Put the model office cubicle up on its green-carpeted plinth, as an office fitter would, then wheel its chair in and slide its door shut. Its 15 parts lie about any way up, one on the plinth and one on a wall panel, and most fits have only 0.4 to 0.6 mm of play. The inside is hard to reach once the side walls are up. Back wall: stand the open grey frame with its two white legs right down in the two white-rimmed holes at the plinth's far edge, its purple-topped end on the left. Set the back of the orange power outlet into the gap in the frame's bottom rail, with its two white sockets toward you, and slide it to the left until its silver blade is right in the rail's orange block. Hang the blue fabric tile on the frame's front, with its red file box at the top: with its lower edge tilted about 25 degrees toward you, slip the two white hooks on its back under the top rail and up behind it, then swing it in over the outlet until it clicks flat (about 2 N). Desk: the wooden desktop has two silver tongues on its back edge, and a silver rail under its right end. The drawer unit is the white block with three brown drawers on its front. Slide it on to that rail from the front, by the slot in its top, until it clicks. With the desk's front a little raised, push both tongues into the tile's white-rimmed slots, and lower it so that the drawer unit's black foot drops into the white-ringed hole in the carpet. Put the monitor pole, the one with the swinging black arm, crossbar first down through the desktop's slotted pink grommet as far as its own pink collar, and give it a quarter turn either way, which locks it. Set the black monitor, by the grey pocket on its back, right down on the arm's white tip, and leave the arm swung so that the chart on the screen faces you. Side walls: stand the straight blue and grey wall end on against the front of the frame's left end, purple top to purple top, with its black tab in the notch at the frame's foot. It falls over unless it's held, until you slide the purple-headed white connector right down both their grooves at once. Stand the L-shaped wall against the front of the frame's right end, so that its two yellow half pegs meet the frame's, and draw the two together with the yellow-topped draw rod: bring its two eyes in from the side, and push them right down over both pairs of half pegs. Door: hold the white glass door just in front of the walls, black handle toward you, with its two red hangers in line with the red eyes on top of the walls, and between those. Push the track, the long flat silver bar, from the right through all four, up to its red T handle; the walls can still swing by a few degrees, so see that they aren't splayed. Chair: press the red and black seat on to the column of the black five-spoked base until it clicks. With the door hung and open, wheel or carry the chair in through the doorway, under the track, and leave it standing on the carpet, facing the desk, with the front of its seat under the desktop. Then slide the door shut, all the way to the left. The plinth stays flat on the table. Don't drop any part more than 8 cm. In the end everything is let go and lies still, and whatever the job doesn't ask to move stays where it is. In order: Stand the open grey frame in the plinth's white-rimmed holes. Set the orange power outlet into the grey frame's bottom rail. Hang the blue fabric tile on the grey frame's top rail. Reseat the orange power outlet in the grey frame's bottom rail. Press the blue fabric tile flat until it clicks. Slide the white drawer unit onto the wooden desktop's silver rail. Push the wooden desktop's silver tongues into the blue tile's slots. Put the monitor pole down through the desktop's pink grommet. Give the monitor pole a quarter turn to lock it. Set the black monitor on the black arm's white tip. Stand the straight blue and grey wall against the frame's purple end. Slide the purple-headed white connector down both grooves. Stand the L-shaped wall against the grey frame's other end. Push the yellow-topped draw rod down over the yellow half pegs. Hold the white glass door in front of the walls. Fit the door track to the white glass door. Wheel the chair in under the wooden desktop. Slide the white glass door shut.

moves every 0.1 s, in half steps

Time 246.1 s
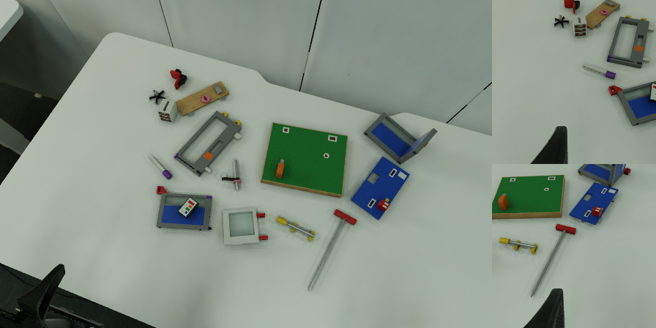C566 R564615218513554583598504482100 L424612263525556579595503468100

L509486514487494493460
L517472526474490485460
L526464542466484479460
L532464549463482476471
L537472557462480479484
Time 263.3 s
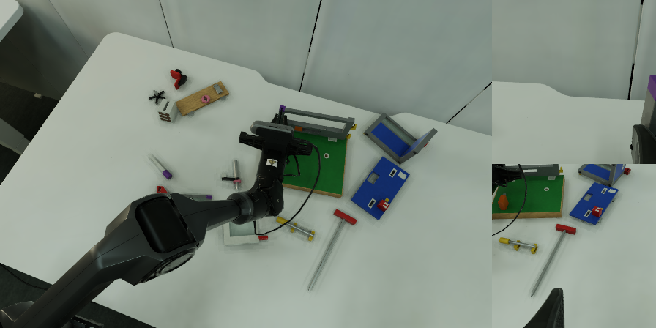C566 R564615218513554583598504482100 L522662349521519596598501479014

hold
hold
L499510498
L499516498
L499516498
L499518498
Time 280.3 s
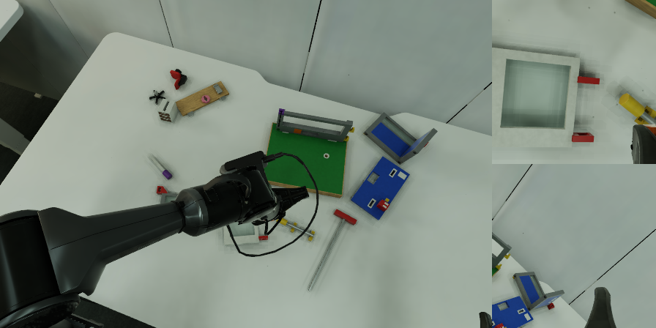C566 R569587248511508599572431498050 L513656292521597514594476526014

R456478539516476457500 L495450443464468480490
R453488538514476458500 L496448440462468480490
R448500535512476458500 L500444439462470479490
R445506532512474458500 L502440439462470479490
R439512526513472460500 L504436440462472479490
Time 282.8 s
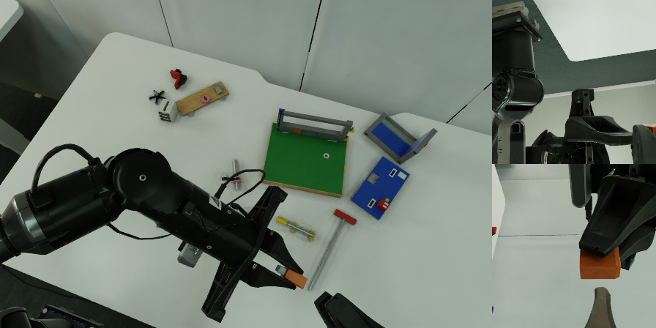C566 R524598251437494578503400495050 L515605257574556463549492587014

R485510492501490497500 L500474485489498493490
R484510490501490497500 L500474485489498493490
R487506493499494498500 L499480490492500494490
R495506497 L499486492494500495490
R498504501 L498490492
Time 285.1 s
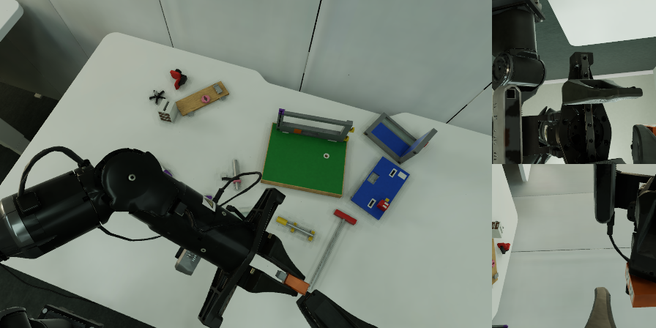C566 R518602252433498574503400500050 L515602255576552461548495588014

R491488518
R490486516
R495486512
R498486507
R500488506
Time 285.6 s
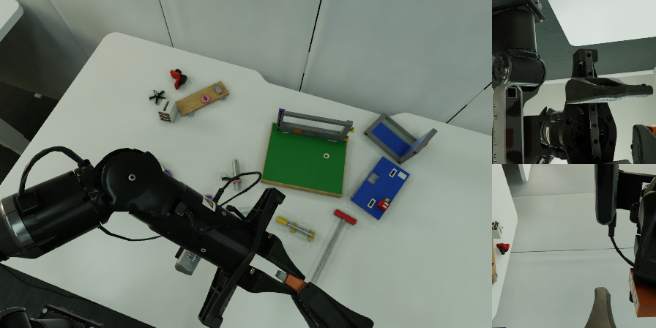C566 R517602254433498575503400500050 L515602255576552461548495588014

R499488504
R501486504
R501486504
R501488502
R501494502
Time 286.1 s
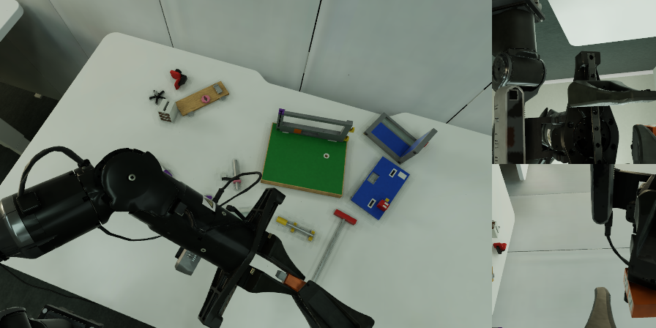C566 R517601255434497575503400499050 L515602255576552461548495588014

hold
hold
R500498500500500500460
R499498498500500500460
R499500498500500500465
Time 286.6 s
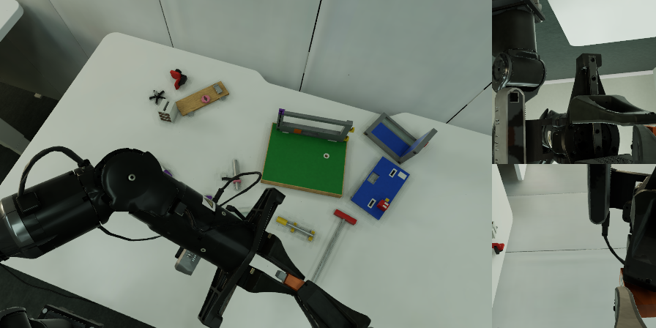C566 R517601255433497575503400499027 L514602255576552461548495588014

R500504500500502500473
R500504500498502501473
R500504500500500500473
hold
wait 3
L501500497500500500514
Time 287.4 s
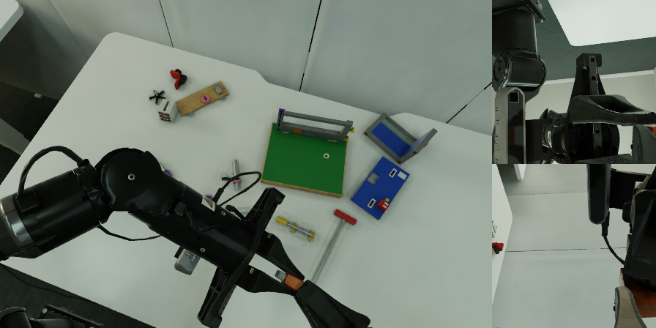C566 R517601255434496575503400498027 L514602255576552461548495587015

L500500494500502500511
L488492502500502500508
L478482509
L468476510
L462474514500500500500
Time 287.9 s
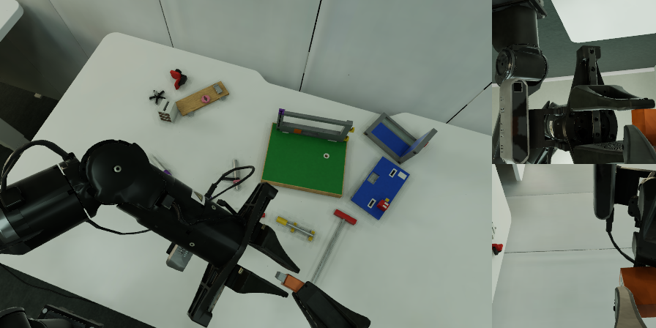C566 R517601254433496575504400498027 L511599256577551460548495587024

L461480515504500501500
L459484515508500499500
R503492530490506509490 L462492514513502500500
R508486558483512520490 L464502513516502499500
R509482560486512521490 L471510507513504502500
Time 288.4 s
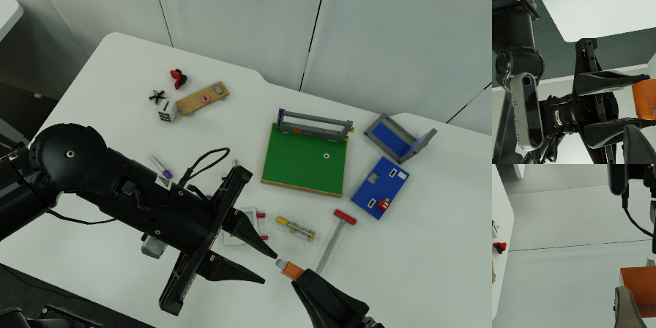C566 R517601259436497577509400504027 L505594260578551465547488587024

R512482570483516526490 L468516510521504502500
R512484578480516529490 L461520515530506501500
R510482566485514526490 L464520513528506502500
R511488568483514526490 L466520517532504500500
R512492576482516529490 L467520521534504502500
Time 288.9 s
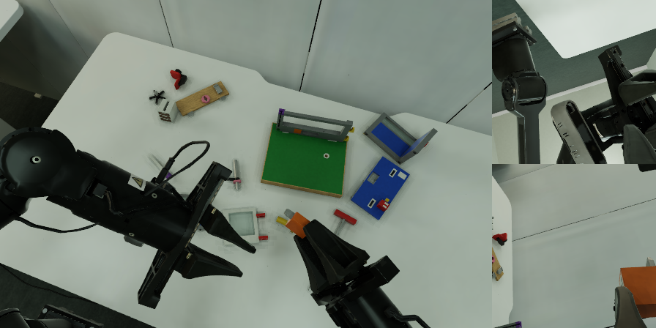C566 R520600274445498583526405515027 L498595262578555471550473582024

R510494564485514526490 L473520519530504503500
R511498568483516526490 L476520524534504502500
R510502572482516529490 L477520526539504502500
R507502563485514526490 L481518525532504502500
R508508565485514526490 L477518528535504504500
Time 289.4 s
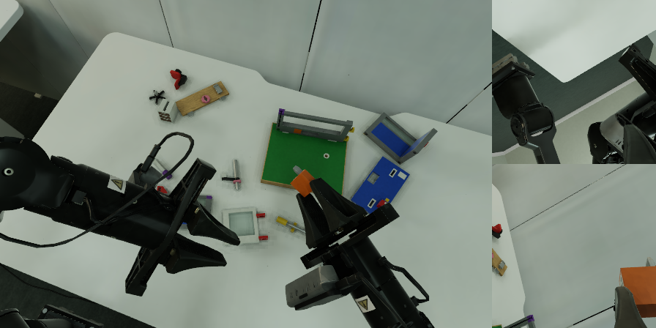C566 R522602287454499589543412521027 L494597265578560480553457573024

R508512571484516528490 L476518529539504502500
R507510561487514525490 L479516526533502504500
R509514562486516528490 L477514526535504504500
R509520567484516530490 L474514529537504505500
R505516557487514525490 L477514526533504504500
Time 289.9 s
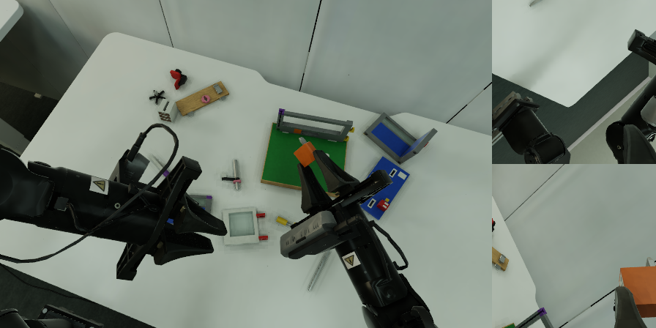C566 R525608300465503594560424524027 L490597269577563491555442560024

R507522556487514525490 L477514528535504506500
R509530562486516528490 L476514529538506507500
R506526553487514525490 L477512526533504506500
R507532554488516527490 L476510529536504507500
R507538556488518529490 L474510529538504507500
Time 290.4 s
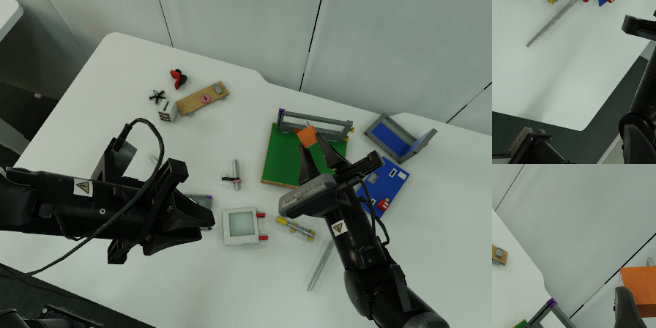C566 R528616312475507597574437524027 L487598272575566501558432544024

R505534549489516525490 L475510527533504506500
R507536548489518526490 L475508527534506508500
R507540550490518528490 L474506529537506509500
R506538544491516526490 L475506527534506508500
R507544542489518526490 L475506527537504509500
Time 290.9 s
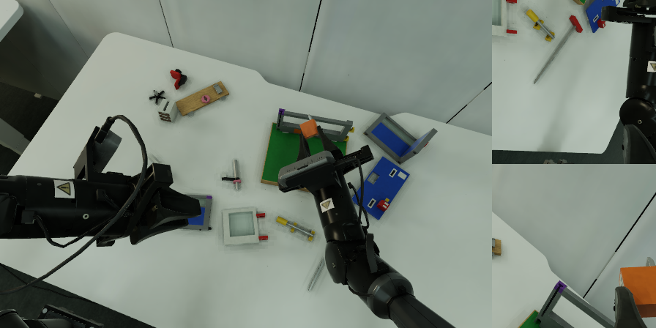C566 R531628322487514598587454518027 L482597276574566513562426525024

R508548544489520526490 L473506527537506511500
R504544539491518524490 L475504527535504510500
R505552536491518526490 L475504527535506510500
R505558534489518526490 L473502527535506512500
R504554532491516526490 L475502527535506510500
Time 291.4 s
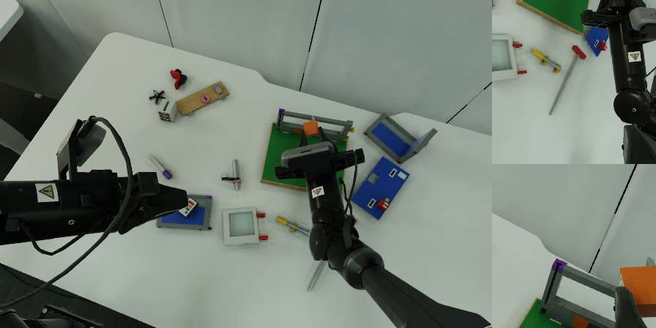C566 R535643330500521598596471506027 L478597280571566525567426504024

R505558528491518524490 L474500525535506512500
R505564528491520526490 L474500525535504512500
R503562524493518523490 L474500525533504513500
R502566520493520525490 L474500525534504514500
R504566518493520525490 L472498526536506514500
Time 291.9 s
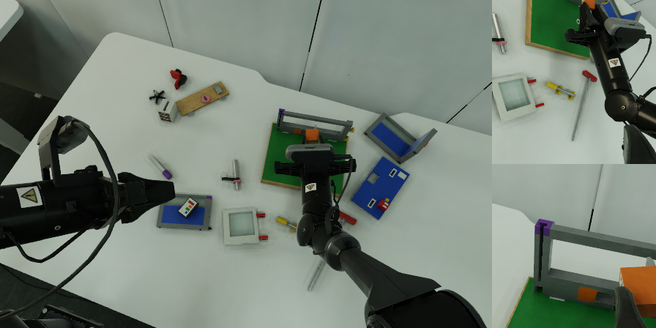C566 R538659334511529595599486492027 L473596282568564535572432486024

R504562518493520523490 L474496525534506514500
R503552516496516520490 L474496523534506514500
R499542515497512516490 L476496522534504514500
R495532512498510513490 L476496522531504513500
R493520511499506511490 L481498519525502511500
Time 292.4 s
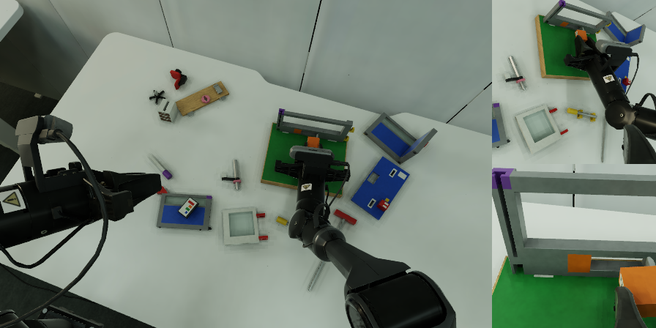C566 R541671336519535592598497481027 L469594285566561545575442469024

R491514511501504508490 L482498516522502510500
R490508514 L484498516520502510500
R490506516 L486498515519502509500
R490504516499500504490 L486500515518502509500
R492504515 L486500515518500509500
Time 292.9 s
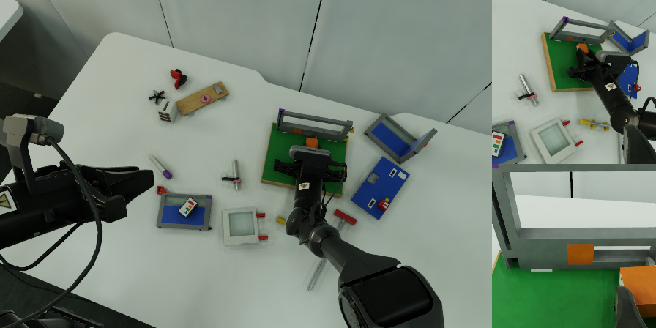C566 R541675338520536591598499479027 L467593286564559549577448462024

R496504514 L485500513518500509500
R495502512 L487500512515500508500
R495500510 L491500511513500507500
R494500508 L494502508508500504500
R494500506 L496502508505500503500
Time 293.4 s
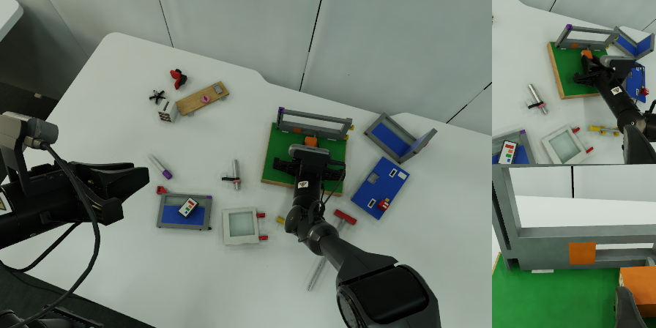C566 R540676339520535591598500478027 L466593287563558552578453459024

R494498506 L496504508
R494500506 L496504508
R495500506 L497502505
R495498506
R495500504
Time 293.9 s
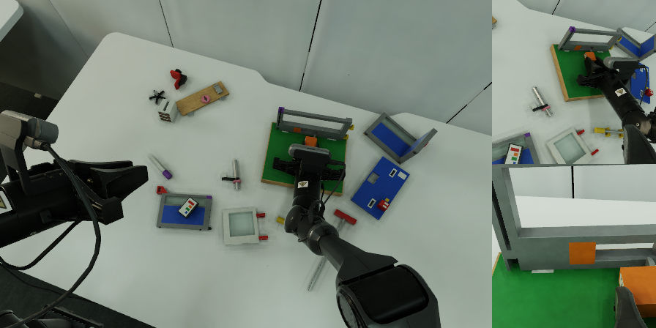C566 R540676339520535591598500478027 L465593288562558553578455458024

R495500506
R495500504
R494498502
R495500497
R494500494
R493500492
R495498491
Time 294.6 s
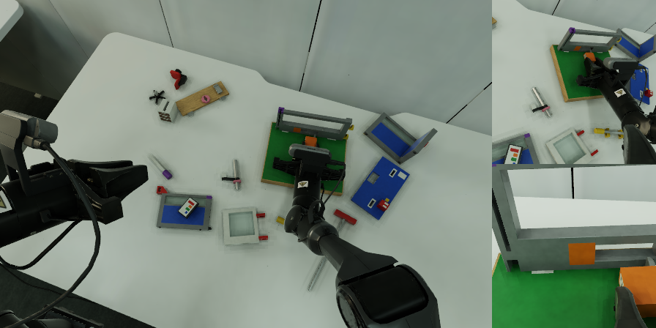C566 R540676339520535591598501478027 L465593288562558553578454458024

R498494492
R498494492499500498490
R496492495
R497490499
R499492504
R501492508
R502490512
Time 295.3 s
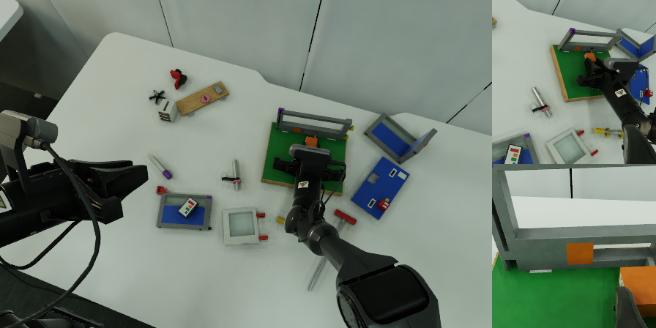C566 R540676339521536591597501478027 L465593288562558553578454458024

R502490514
R502490514
R502490514
R504490511
R503490510
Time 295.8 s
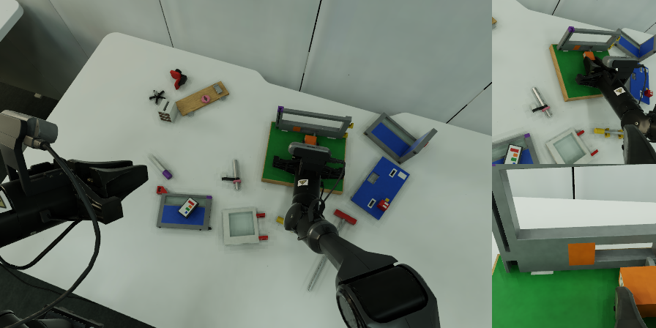C566 R540676340520536591598501478027 L465593288562558553578454458024

R504490507
R504490507
R504490507
R504490507
R504490507
R501492504
R501494502
R497494499
R495496497
R494498494
R493500492
R496496493500498500490
R500492494
R500490494
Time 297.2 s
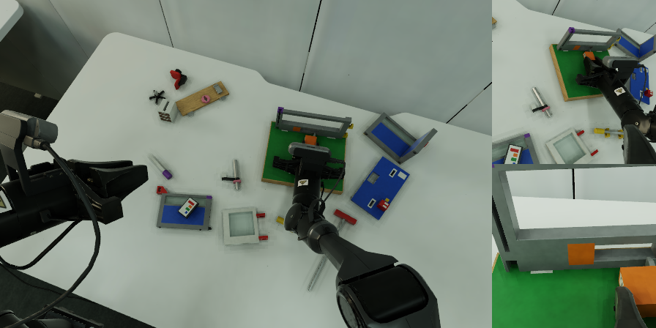C566 R540676340520536591598500478027 L465593288562558553578454458024

R500488494
R497490499
R497488505
R497488509
R497488511
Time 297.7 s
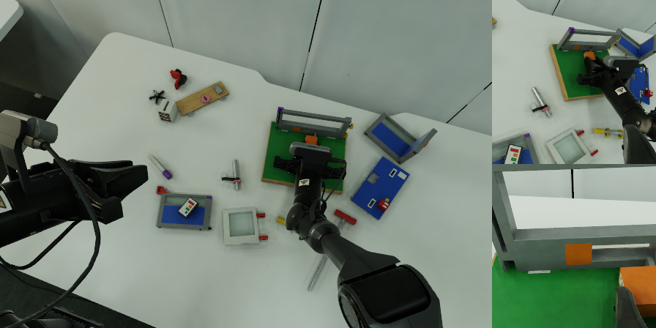C566 R541676340520537591598500478027 L465593288562558553578454458024

R498488513
R499488515503498501490
R498488513
R499488511
R501488508
